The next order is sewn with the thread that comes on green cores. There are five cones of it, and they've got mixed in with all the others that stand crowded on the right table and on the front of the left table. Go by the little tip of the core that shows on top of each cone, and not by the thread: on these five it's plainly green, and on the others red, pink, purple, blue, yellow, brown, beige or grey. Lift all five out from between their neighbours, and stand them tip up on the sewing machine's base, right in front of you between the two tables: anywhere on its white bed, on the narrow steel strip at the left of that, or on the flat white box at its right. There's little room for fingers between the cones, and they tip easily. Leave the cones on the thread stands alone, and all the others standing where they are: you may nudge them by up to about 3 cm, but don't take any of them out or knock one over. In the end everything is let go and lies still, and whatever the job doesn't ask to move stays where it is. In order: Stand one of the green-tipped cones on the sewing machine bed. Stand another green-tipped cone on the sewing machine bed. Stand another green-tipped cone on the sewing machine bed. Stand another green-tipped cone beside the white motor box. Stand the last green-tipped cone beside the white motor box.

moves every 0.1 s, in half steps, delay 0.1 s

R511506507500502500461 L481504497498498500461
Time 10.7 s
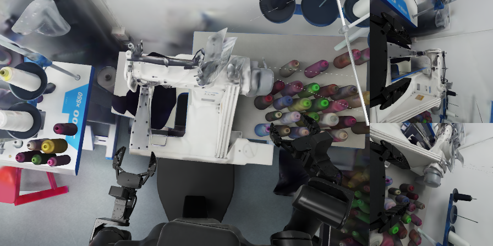C585 R586708268478558579596499527106e581697147 L450712243519530594598498481105e427656106

R520510513500502500461 L461506495498496498461
R536516523500504500465 L430510492494490499465e450472507
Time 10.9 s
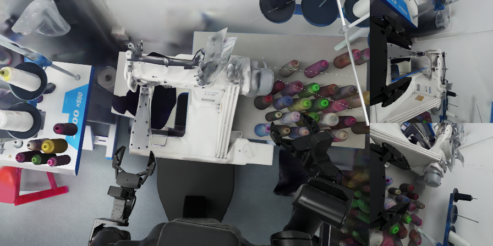C585 R588710269478558579596500527087e582698147 L447712243518530594598497482087e425655106

R547518530500506500479 L410516489492488501480e441464508
R560526538500510500495 L393520483488486502495
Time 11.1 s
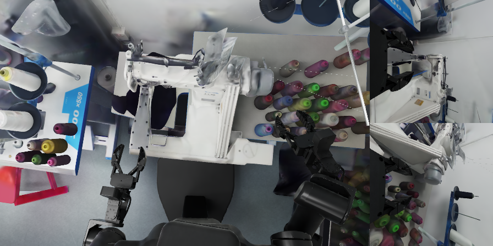C585 R591711271479558579597500525069e582698149 L441713242514532594599496486069e423653107

R569530545500512500500e525500531 L374522481486480500500
R578536550500514500500e527500537 L366522483484476498500e470464504
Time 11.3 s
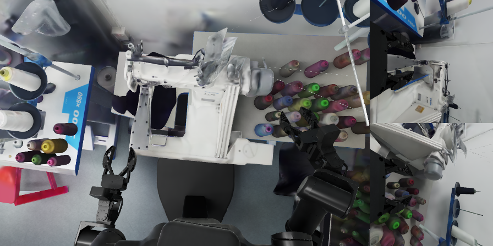C585 R598715276483558580598500521067e585698153 L426715240507537593600494495067e419649107

R584536551500516500500 L364522481484476498500e463466507
R582538553500518500500 L368522480482476501500
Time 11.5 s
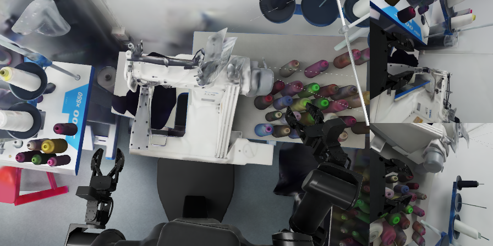C585 R605718279486558580599500517067e586698155 L416717239501541591600492502067e417647107

R580536553500518500500 L366522481482474501500
R574534550498514500500 L367518485482474499500
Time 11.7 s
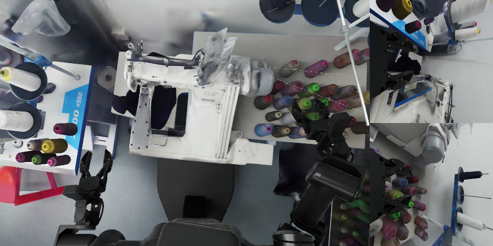C585 R613722284491558581599500511067e587699160 L403720237494547588599492511067e414644108

R570532549500512500500e525496547 L364518483482472499500
R563526544500512500500 L365516485482472501500
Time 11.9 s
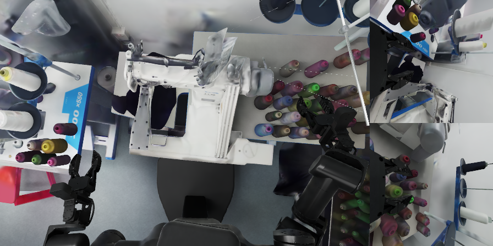C585 R622726291496558581600500505067e589699166 L386723234484555582597492524067e411644109

R556528537498510500500 L365516485484472500500
R547520534500508500500 L365514487484474498500
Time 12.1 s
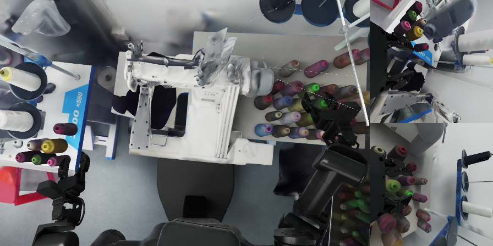C585 R626728293498559581600500502067e591699169 L376725232478559578594493532067e408643111

R542518528 L365516487484474498500
R531514522500504500500 L365514489484474500500
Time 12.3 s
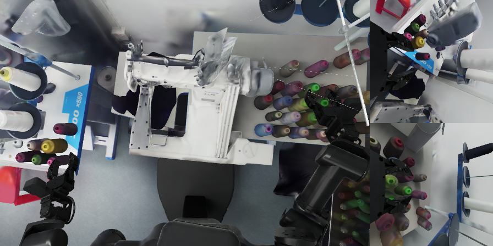C585 R631730296500559581600500500067e592698173 L363727230472564571591494542067e404644114

R527510518 L365516487486476500500
R514504512 L375512487488480500500
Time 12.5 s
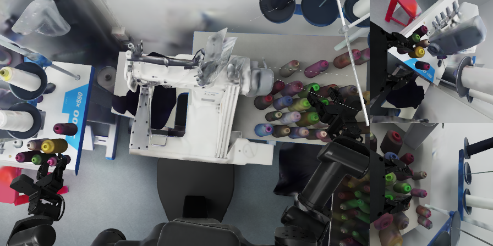C585 R634732298501559581600500498067e593698175 L350729229466569565587496550067e399645118

R507500505 L383512486490480499500
L402510492492484499500
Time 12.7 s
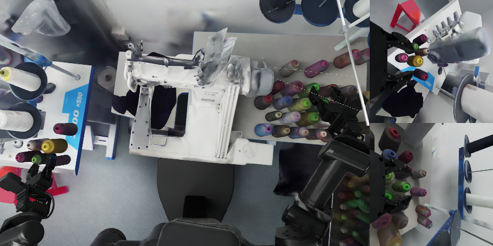C585 R635732299502559581600500498067e593697176 L335731226461572558582498557067e394645123

L416510492494488499500
L437506495496492499500
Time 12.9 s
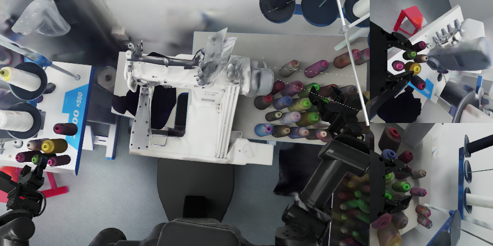C585 R635732299502559581600500498067e593697176 L329732226460573555580499560067e391646125

L451504497496494499500
L476502501
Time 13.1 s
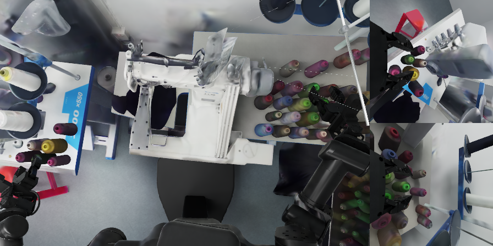C585 R635732299502559581600500498067e593697176 L323733225458575552578500562067e389646128

L492498503
hold
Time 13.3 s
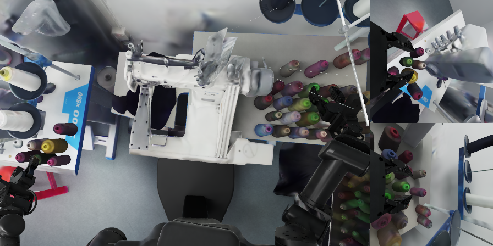C585 R635732299502559581600500498067e593697176 L321733225458575551578501563067e388646129

hold
R501518510 L495518509
R505538520 L492536515
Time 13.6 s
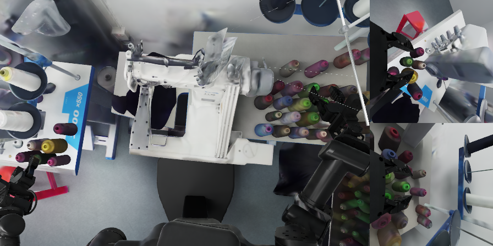C585 R635733300502558581600500498067e593697177 L320734225458575551578500563067e387646130

R505560520 L494558513
R504570516 L495568511
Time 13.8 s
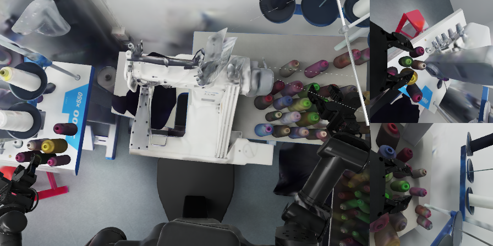C585 R636736302502558581600499498067e593697178 L320738226458575551578500563067e387648132

R501562506 L499560504
R498550500 L501546504
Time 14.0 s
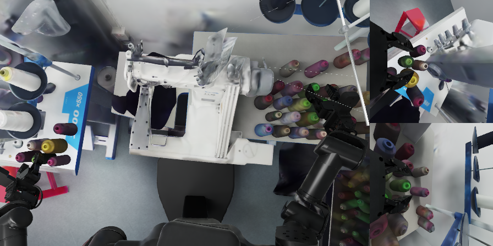C585 R637743303502559581600499498067e593698179 L319744227458575551578500563067e386651134

R500524498500502500464 L500522502500500500463
R498510498500502502464 L500508502500500500463
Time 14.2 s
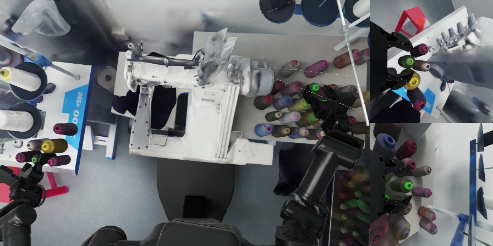C585 R637747303502559581600500498063e592698180 L319748227458575551578500563063e386653136

R498502500500500500471 L498500502502500502471
R498500500500500500481 L498500502500502502482
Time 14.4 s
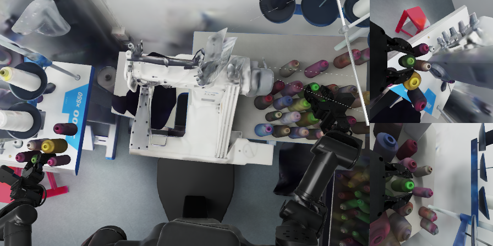C585 R637747303502559581600500498051e592698180 L319749227458575551578500563049e386653136

R498500500500500500481 L500500502500502500482
R500500498500500500481 L500500502500500500482
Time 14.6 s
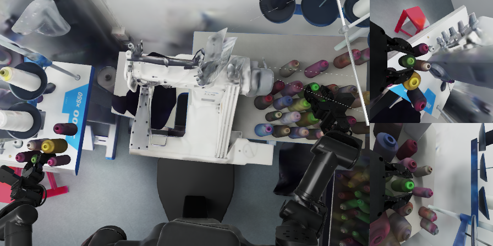C585 R636747303502559581600500498051e592698180 L319749227458575552578500563049e386653136

R500478500 L500478500
R500458500 L500458500
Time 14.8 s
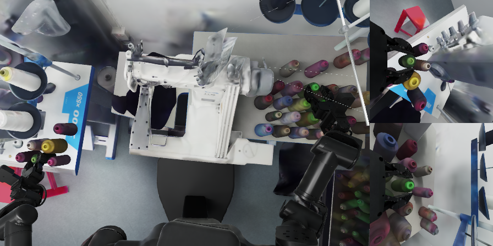C585 R636747303502559581600500498051e592698180 L319748227458575552578500563049e386653136

R500418502 L498422502
R502392502 L498400500
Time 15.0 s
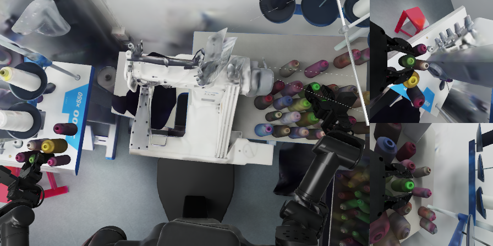C585 R636741302502560580600500497051e593697179 L320741227459575551578500563049e386650133

R498374502 L500382502
R496370503 L505376503
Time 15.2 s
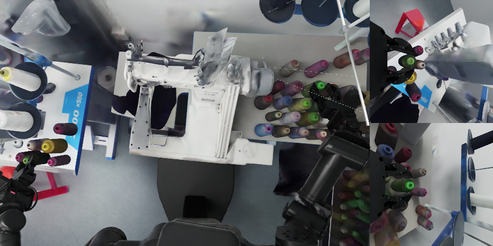C585 R636730302502560580600500497051e595696180 L320730227459575551578500563049e387645131

R490382501 L509390505
R490398499 L509406505
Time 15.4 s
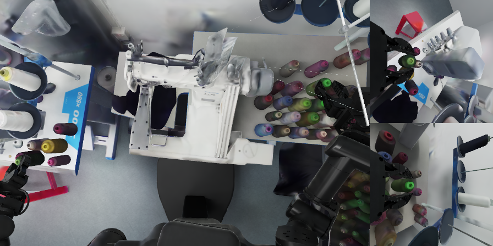C585 R635721302502560580600500497051e597695181 L321722227459575551578500563049e387642129

R492442501 L506448501
R498474502 L500480500
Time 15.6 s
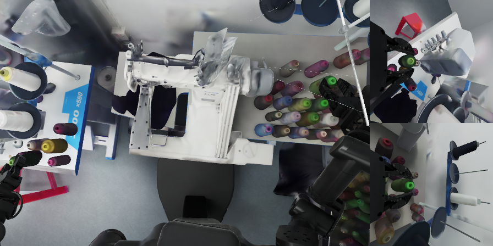C585 R634713302502559581600500498051e599694182 L322714228458575552578500563049e388639128

hold
hold
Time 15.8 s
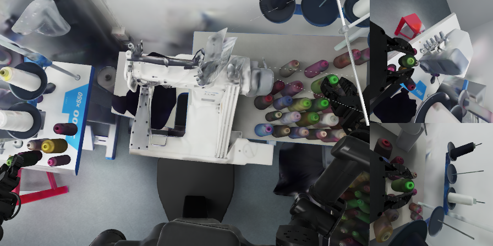C585 R634711302502559581600499498051e599693183 L322713228458574552578500563049e388639127

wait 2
R482496490500496502490 L514500502500502500490
R465496479500492500490 L529500504500504500490
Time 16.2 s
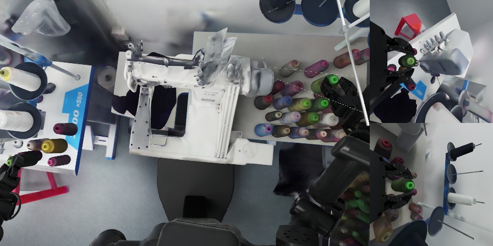C585 R633711302502559581600500498051e599694182 L322713228458575552578500563049e388639127

R438492460500484500490 L549500507500508500490
R416492447500478500490 L562500509500510500490
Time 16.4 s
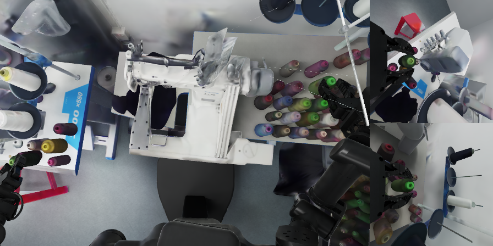C585 R629710299498559581600500502051e599694179 L325712228459574553579500561049e389639126

R398490434500470500490 L581500513500516500490
R386490425500464500490 L593500515500520500490
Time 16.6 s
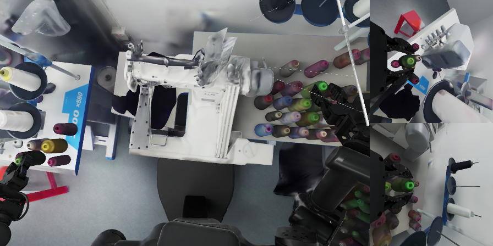C585 R619708294491558581599500511051e598695173 L332712229461575554582500558049e391638124

R386490421500460498490 L603502516500522500490
R386490423500458498490 L607500517500524500490
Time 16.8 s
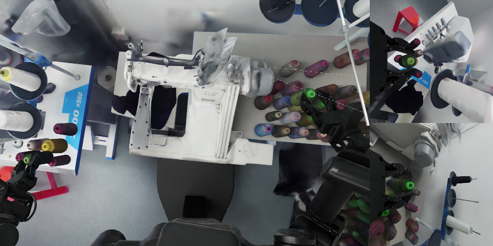C585 R604707284477558578596501528051e598694164 L344712231466575557586501550049e393638121

R384490423498454498490 L609504517500526500490
R386488423500452498490 L609506517500528500490
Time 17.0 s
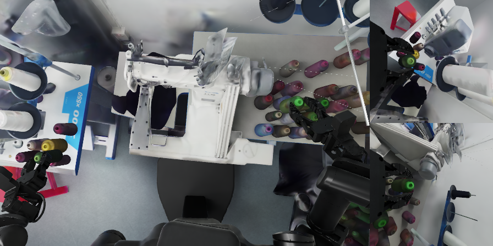C585 R595706279467558574592501540051e599693158 L352712232470575559590501545049e395637120

R386488423500452498490 L609510517500528498490
R386490421500454498490 L609510517500530498490
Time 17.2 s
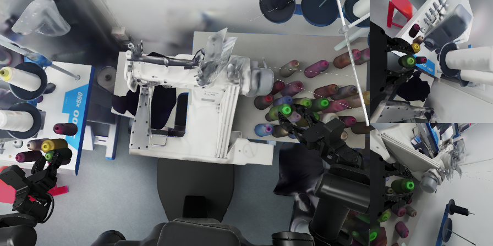C585 R583704271455558568583500555051e600690152 L363713234476575562593501536049e396637119

R384490423500452498490 L609512515500530500490
R382492424498452500490 L609514515500528500490
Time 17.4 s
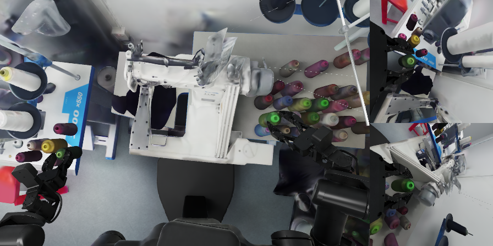C585 R569702262442558557570500571051e602687147 L376714236484575565597501523049e396636118

R380492426498452500490 L611514515502528498490
R378492426500454500490 L611514517502530498490
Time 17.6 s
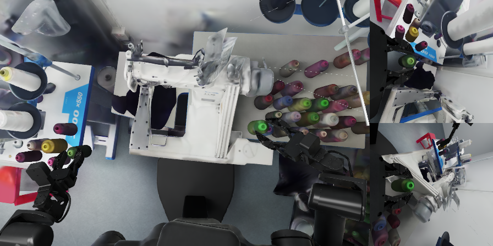C585 R560702256435558549561500579051e603685146 L384715237488575566599501516049e396636118

R373500433500456500490 L611516517500528498490
R370508438500458500490 L611516517500528498490
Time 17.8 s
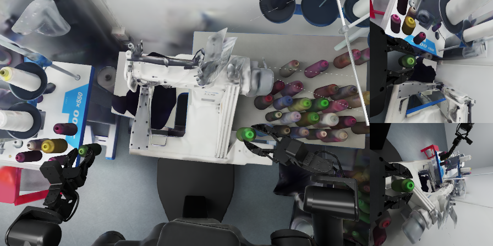C585 R544701247427559536544500590051e606683147 L398717239497575567600500504049e394636120

R368524454500462500490 L611516515500526498490
R368538466500464500490 L609514517500524500490
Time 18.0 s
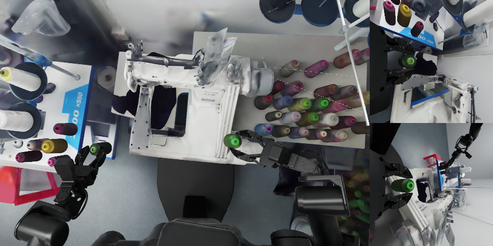C585 R535702244424559528535500594051e608683150 L406719240502575566600500497049e392637122

R370554478500474500490 L603516518500520500490
R373562488500484500490 L597518515500518498490
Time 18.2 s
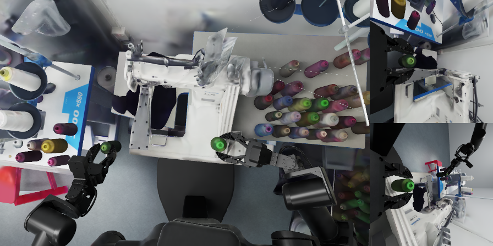C585 R522707241422559520525499597051e610684157 L416720242506575566599501489049e389639127

R381566488498492502490 L585520512502514498490
R390566491 L574522512502510498490
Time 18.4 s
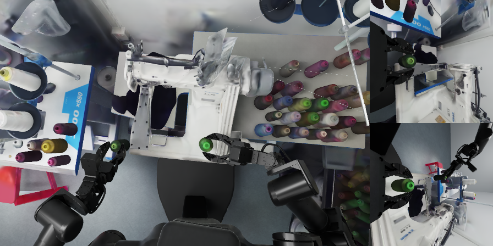C585 R510713241421559518521499598051e608687163 L425722243510575565599501484049e385642132

R408564493 L560528510
R424558493 L548530507
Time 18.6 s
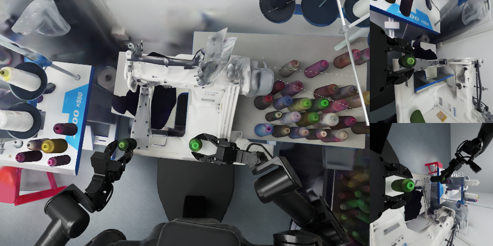C585 R500720240421559517520499598051e603691166 L432725244512575565598500481049e383644137

R447552497 L531532506
R459548498 L525530505
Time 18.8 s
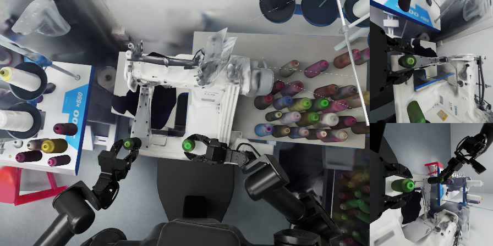C585 R494725240421558516520500598051e600694168 L436728244513575565598500481049e381647141

R476536499 L513522504
R486526498 L508516503
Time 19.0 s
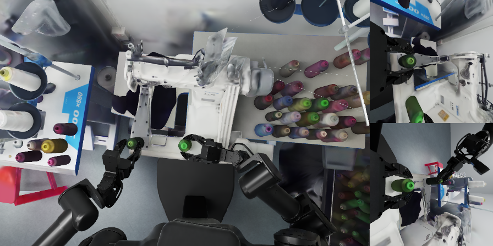C585 R490731239420558516520500598051e598695168 L438731244513575565598500481049e380649144

R492512501500500500526 L503508504500500500528
R496506503500500498527 L500502502500500500528
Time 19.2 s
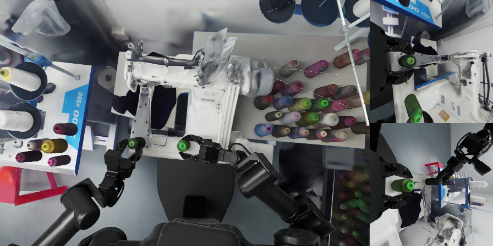C585 R489732239420558516520500598052e597695169 L438732245513575565598500481050e379649145

R498500502500500500523 L498498502500500502523
R500500500500500500509 L500500502500500502510
